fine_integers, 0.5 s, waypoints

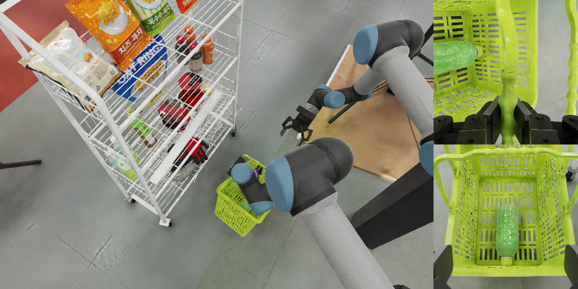R 540 -324 354, 12 86 -50, 99 -14 0, 85. L 583 -40 377, -8 -41 -91, -17 -89 42, 8. Camera 437 509 1620, 27 -43 -86, -85 -53 0
54019,-32392,35425,-17064,-14869,-9868,8481,58270,-4021,37726,26968,-2486,-563,804

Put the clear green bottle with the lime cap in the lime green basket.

53996,-32371,35408,-17060,-14857,-9864,8467,59375,4998,32461,26971,-2439,-573,0
